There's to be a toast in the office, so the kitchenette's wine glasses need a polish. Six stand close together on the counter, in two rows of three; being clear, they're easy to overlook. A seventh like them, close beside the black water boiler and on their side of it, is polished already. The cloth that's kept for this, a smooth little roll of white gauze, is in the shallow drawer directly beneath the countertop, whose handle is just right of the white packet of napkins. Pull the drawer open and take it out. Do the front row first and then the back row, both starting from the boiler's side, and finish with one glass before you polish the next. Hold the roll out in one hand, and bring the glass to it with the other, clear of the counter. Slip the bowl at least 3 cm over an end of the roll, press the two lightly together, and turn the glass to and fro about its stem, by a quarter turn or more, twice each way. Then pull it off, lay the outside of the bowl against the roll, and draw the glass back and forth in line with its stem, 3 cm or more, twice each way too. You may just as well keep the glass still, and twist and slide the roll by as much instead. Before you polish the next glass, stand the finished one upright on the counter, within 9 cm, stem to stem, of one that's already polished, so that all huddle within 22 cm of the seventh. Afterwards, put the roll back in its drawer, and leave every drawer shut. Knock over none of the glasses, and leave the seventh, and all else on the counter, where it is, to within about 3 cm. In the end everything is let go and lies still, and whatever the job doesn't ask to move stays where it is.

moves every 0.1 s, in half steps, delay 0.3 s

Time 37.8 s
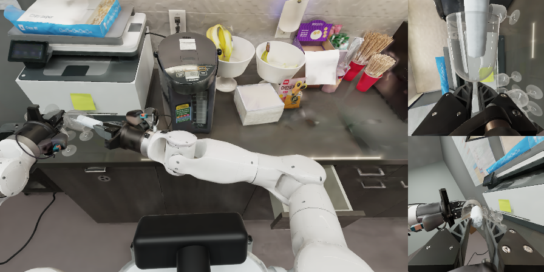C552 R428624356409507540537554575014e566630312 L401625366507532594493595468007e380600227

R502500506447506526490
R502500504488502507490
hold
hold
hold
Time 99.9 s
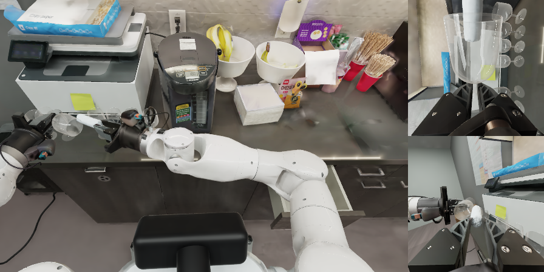C552 R428624356409509541542520589013e567625315 L394626365512523597501597477007e381596224

L490500508
L469502519
L457502526
L461502524
L473502517
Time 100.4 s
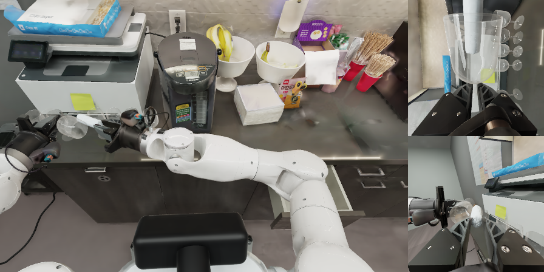C552 R428624356409509541542520589013e567625315 L398626363513523597501597477007e382596223

L482496495
L483492477
L485494481
L492498494
hold
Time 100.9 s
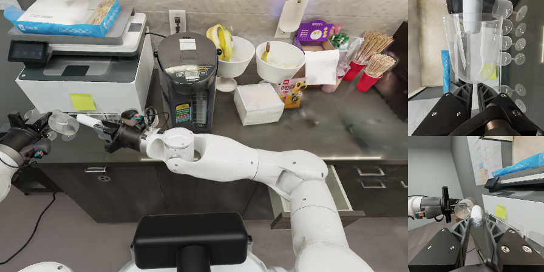C552 R428624356409509540542520589013e567625315 L391626365513522597501597477007e381596225

hold
L482500489497498488494
L465502476493494476494
L483532487486486457494
L516560503479484441494
L548582510475486437494
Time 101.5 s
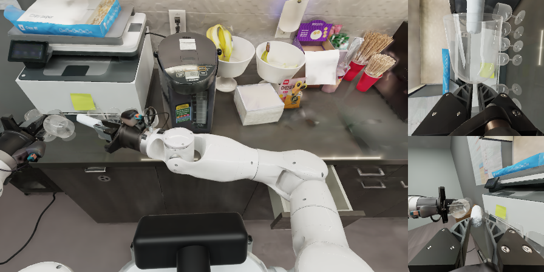C552 R428624356409509540542520589013e567625315 L389627362514524596507597475007e382596223

L555582515475486437494
L571582515477486435494
L581584516479486437494
L606580513485484445494
L618574512488482451494
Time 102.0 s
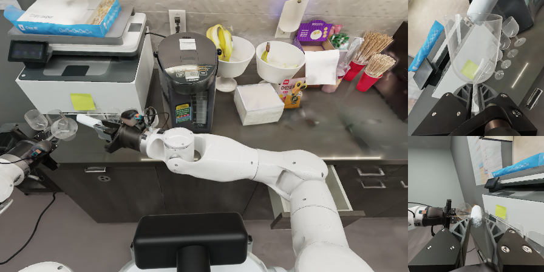C552 R428624356409509540542520589013e567625315 L394643363515534593560572464007e381597227

L634572506490484455494
L634568506492484458494
L640568505492484458494
L638568505492484460494
L627562522492488466494
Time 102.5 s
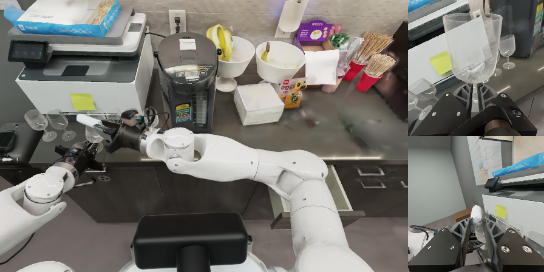C552 R428624356409509540542520589013e567625315 L418660366513536593591532475007e379601244

L612556539493492470494
L569532563499496484494
L540518576
L517514563
L512518539
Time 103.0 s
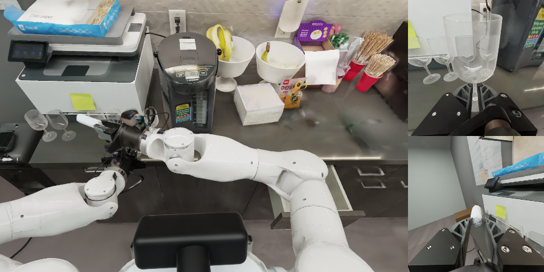C552 R428624356409509540542520589013e567625315 L445674372511537592599500488007e383609272

L507520516
L504516506
L502508502
hold
hold
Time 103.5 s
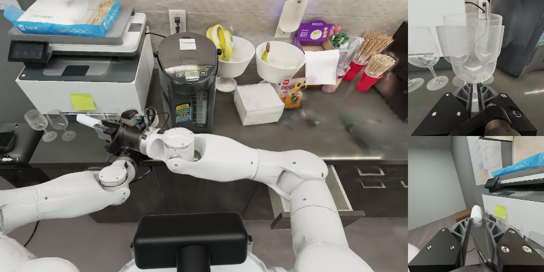C552 R428624356409509540542520589013e567625315 L448679383511536592599500488007e389613281

hold
L502500500500500500530
L502500498500500500530
L494484456500500500522
L488466415500500500505
L446470421498496498500
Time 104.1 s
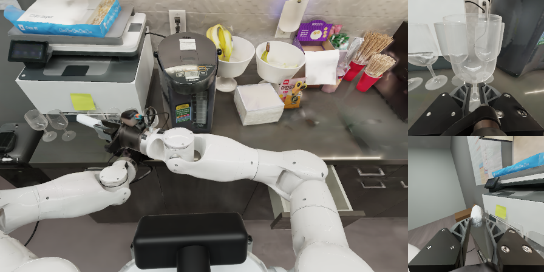C552 R428624356409509540542520589013e567625315 L448679383512536592599499488014e389613282

L408476448500494500500
L379486484502490502500
L371496508500488502500
L365498522500488502500
L369496522502490502500
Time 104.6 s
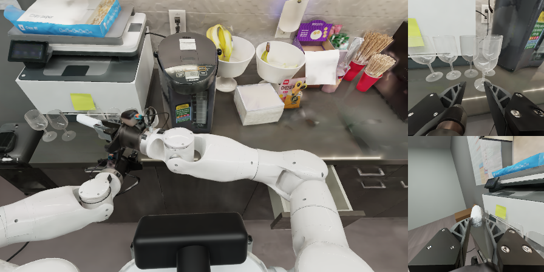C552 R428624356409509540542520589013e567625315 L438674369511536593599499488035e381608266

L367496522502488502500
L369496522502488500500
L369494522504488500500
L369494520504488502500
L373496520502490502500
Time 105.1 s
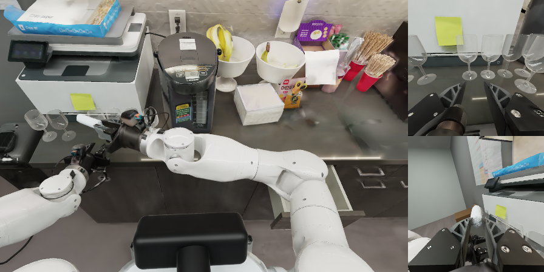C552 R428624356409509540542520589013e567625315 L408674373505536593600499496035e379604255

L375496520502490502500
L403496515502492502500
L437496511
L472498507
L488500503
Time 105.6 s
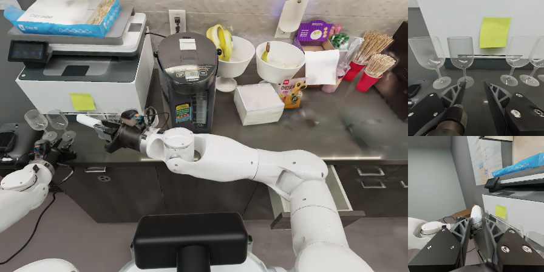C552 R428624356409509540542520589013e567625315 L377674378497534594600499503035e378604254

hold
hold
hold
hold
L499506518
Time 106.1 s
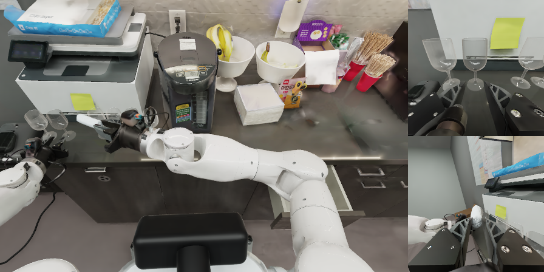C552 R428624356409509540542520589013e567625315 L372674379496534594600500504035e379604256

L498512536
L501520558
L501524570
L503520560
L506516544
L503510522
L504504508
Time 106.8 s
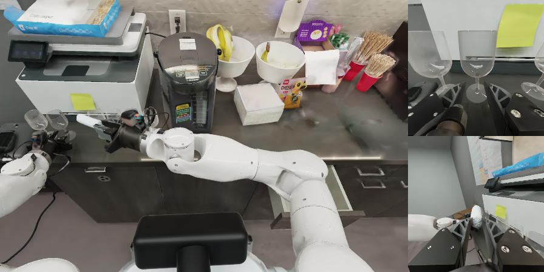C552 R428624356409509540542520589013e567625315 L370678391496534594600499505035e381608266

hold
hold
hold
L500500500500498500465
L500500500500498500465
L502500500500500500478
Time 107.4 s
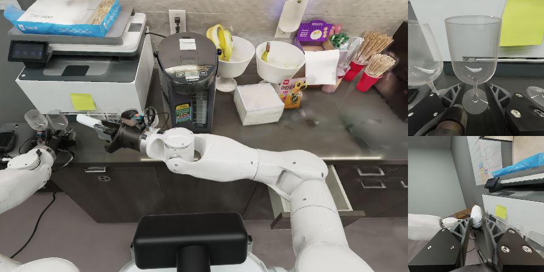C552 R428624356409509540542520589013e567625315 L371679395496534594600500504035e383610271

L502500500500500500494
L500500500500500500494
L500500500500500500494
L500484500
L500470498
L496422492502504510494
L493382486503506520494
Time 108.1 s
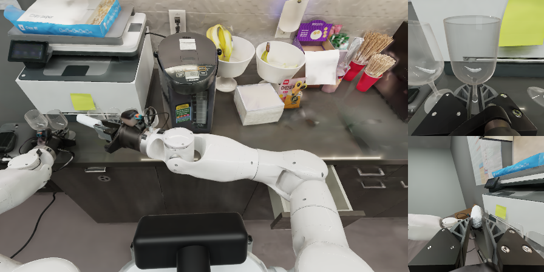C552 R428624356409509540542520589013e567625315 L371679395496534594600500505007e383609270

L497368480508510536494
L505378474510516551494
L513408471507520556494
L511424473507520558494
L515444473507520558494
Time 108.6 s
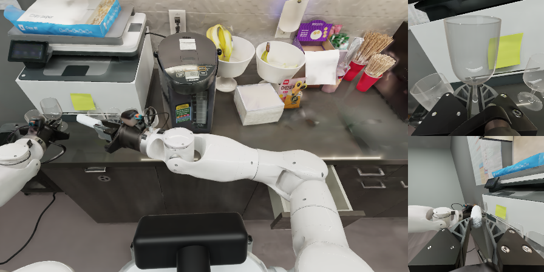C552 R428624356409509540542520589013e567625315 L373659391496533594598521497007e379603259

L517450473507522560494
L519458471507522560494
L517456473507520558494
L517458473507520558494
L519456473507520560494
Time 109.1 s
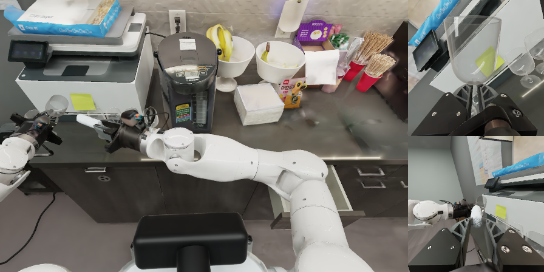C552 R428624356409509540542520589013e567625315 L378645385500527596573566482007e378600248

L521454471505520560494
L523452471505520558494
L521456479506514538494
L519464485505508520494
L512478493502504508494
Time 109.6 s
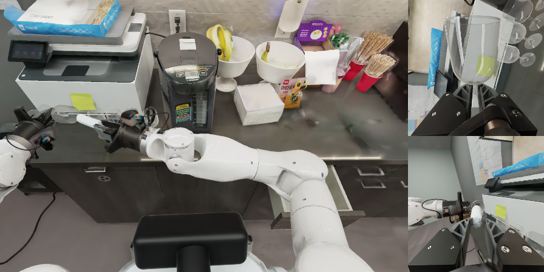C552 R428624356409509540542520589013e567625315 L386634378506524597516596475007e378599238

L502488496
L496494500
L496494500
L498496500
L498496500
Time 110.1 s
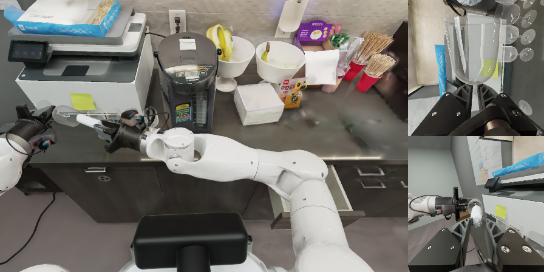C552 R428624356409509540542520589013e567625315 L389629375509523597501597476007e379599234

L498496500
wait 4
R500500500482502507490 L510498498
R500500500461504516490 L520494495
R500500500437508529490 L535494488
R502498502418510538490 L541494480
R502498502412510540490 L543494472
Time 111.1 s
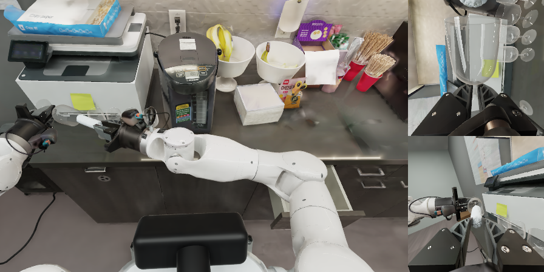C552 R428624356409510540541529586013e566627314 L390628375509523597501597477007e379599234

R502496504412512540490 L540494468
R502498504434508531490 L525496473
R502500504459506520490 L513498479
R504498506518500491490 L503500488
R502500504574494467490 L500502496
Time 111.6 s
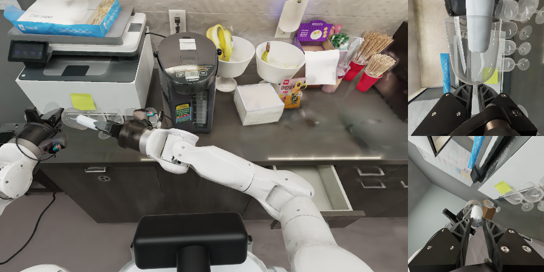C552 R428624355409510540526589538013e562639308 L400626369509522597501597477007e380599230

R502500504600490455490
R502504500606488451490 L500504498
R502504500607488449490 L500504498
R502506500607490449490 L500504498
R502504500608488451490
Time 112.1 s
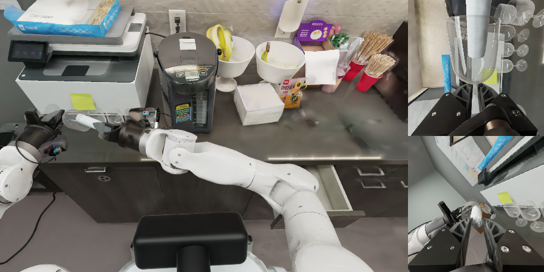C552 R428623356409509541538557573013e564633311 L400625367509523597501597477007e380598227

R502504500608488451490
R502506502600490453490
R502506502592492456490
R502504502512500491490
R502504500435506527490
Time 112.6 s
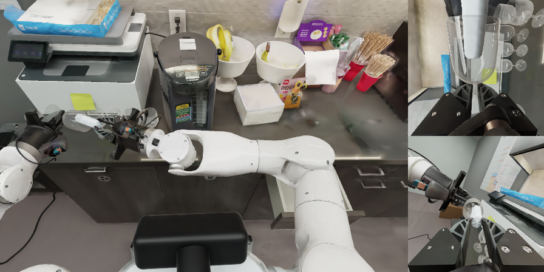C552 R428623356409508541535462586013e568615318 L400626367509523597501597477007e380598227

R502500500402510545490
R502500502394512549490
R502496506394514549490
R502496506392514549490
R502496504392514549490
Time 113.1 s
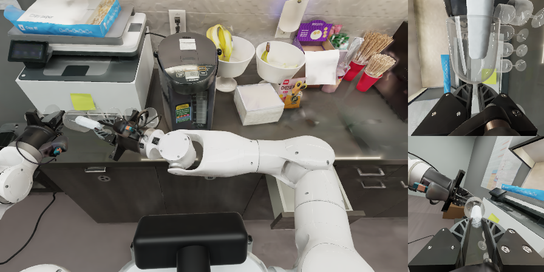C552 R428625355409510540537479591013e567617317 L400626367509523597501597477007e380598227

R502496506392514549490
R502498506400512547490
R504498508408512544490
R504500506488504507490
R504500504565494471490
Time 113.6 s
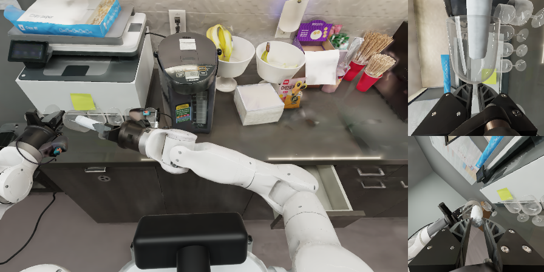C552 R427624355409510540533577554013e564636310 L400626367509523597501597477007e380598227

R502502502596490454490
R502500502606490451490
R502504500608488451490
R502504500606488451490 L500500498
R500506500609488449490
